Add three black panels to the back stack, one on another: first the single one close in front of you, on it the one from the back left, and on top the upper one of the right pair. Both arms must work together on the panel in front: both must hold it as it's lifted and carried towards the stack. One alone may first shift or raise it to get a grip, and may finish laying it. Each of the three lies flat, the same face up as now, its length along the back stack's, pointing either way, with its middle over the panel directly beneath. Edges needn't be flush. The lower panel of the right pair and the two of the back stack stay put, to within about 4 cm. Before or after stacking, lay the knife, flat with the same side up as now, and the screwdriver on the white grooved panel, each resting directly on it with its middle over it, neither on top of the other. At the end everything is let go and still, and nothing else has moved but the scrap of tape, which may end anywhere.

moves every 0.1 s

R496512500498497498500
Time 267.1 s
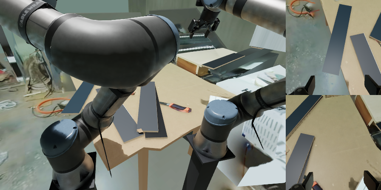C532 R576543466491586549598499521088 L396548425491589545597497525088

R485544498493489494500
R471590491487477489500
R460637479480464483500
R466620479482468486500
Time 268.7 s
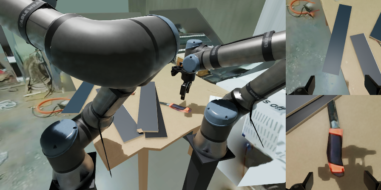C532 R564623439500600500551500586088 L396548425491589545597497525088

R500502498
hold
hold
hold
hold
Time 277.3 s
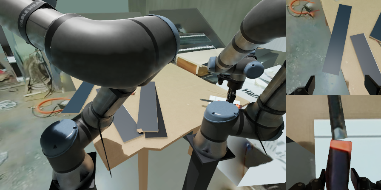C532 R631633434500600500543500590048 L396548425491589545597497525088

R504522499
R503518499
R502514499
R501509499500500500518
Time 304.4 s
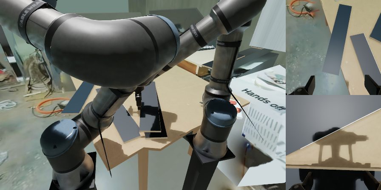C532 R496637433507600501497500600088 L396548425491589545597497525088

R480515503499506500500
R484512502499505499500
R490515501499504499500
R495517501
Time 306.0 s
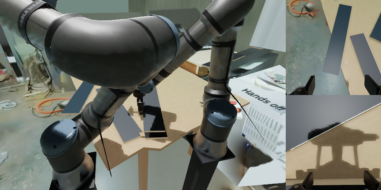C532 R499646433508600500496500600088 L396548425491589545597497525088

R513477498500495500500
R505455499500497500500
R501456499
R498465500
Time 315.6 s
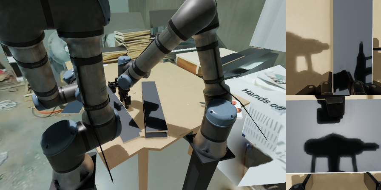C532 R470649451494600497453500588088 L446643438539586532577450540029

R495495498 L502496500
R496490498 L502491500
R496485499 L502486501
R496474499 L502476501
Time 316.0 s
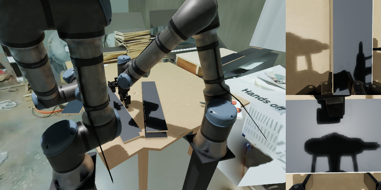C532 R470647450495600497453500589088 L446642437539586532577451541029

R496466499 L502467501
R496470499 L502472501
R496477499 L502478501
R496486499 L502487501
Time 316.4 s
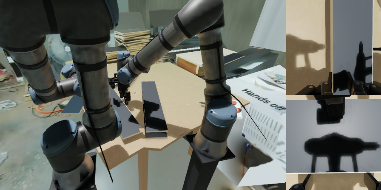C532 R470641450495600497453500589088 L446636438539586532577451541029

R495492499 L502492501
R495495499 L502496501
R496496499 L502497501
R496497499 L502498500
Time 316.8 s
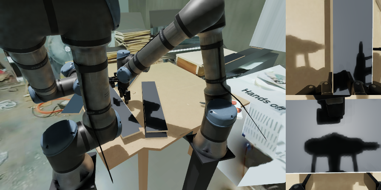C532 R470640450495600497453500589088 L446635438538586532577451541029

R496497499 L502498500
R499497504 L505498506
R502497509 L508498511
R505497514 L511498516
R506498516500499501500 L513499518
R507498518 L514499519
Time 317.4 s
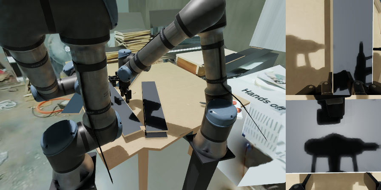C532 R471640453495600497453500589088 L447634440538586532577451541029

R508499519 L514499520500499499500
R508499519 L515499521
R509499520 L515498521
R509499520499499501500 L515498522
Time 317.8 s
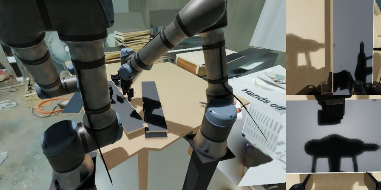C532 R475639458495600497453500588088 L450635445538586532576451542029

R509500520 L515498522
R509500520 L516499522501499500500
R507500518 L514499519
R508500518499499500500 L514499519
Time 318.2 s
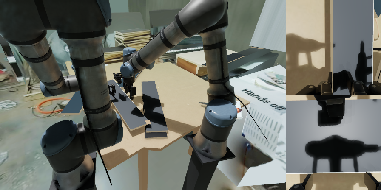C532 R478640463495600497452500588088 L454635450538586533576451542029

R508500518 L514498520
R508499519 L515498520
R509499519500499501500 L515498521
R509500520 L516498522500499499500
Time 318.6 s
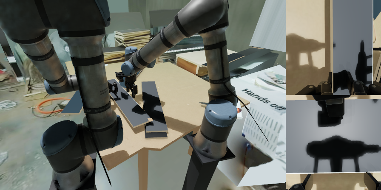C532 R480640467495600497452500588088 L456634454538586533576451542029

R509500520 L516499522
R509500520 L516498522
R507500518500499501500 L514498520
R507500518 L514498520
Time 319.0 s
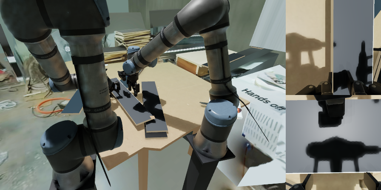C532 R483640472495600497451500587088 L459635459538587533575451543029

R508500518 L515498520
R508500519499498501500 L515498521
R509500520 L516498521501499500500
R507500518 L514498519
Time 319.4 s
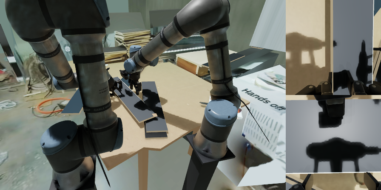C532 R486640478495600497450500587088 L462635464537587533575451544029

R504505512 L511503515
R501510507 L508509510
R499512503 L506510506
R498511501 L504510504
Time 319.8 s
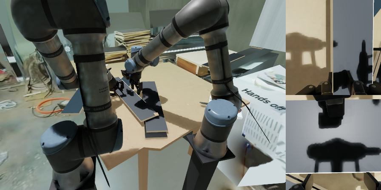C532 R488641480495600497450500586088 L464636466537587534575451544029

R502508502 L499506500
R507504504 L494502497
R508502504 L493500496
R511487506496507501460 L488484494506497498511
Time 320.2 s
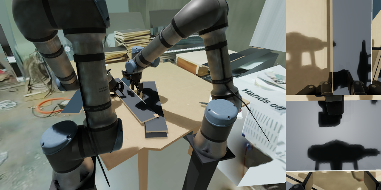C532 R488642481494600496449500586088 L464637466537586534575450544029

R514473507492514501460 L484469492512493498512
R511471505488521502460 L486470493518490497512
R506474503486525502490 L488475495522487497512
R503481501484527503463 L491487496523486497506
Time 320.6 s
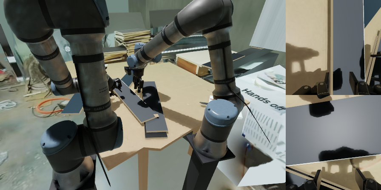C532 R491637482492599489462507592056 L460631465536580548571443542040

R500488500484528503477 L494495497524485497500
R499493499487522502491 L496499497518488498500
R499497499489519501493 L497502497516490498500
R499498499490515501500 L498503498513492498500
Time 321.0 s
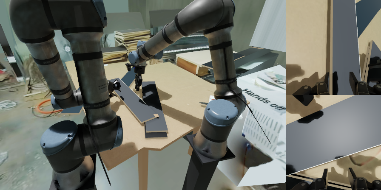C532 R491634482487597481479516597040 L459631464532571563565436539040

R499499499491514501500 L498504498511493498500
R500499500492512501500 L498505499510494499500
R500499500493511501500 L498505499509494499500
R499499499491515501500 L498504499507496499500
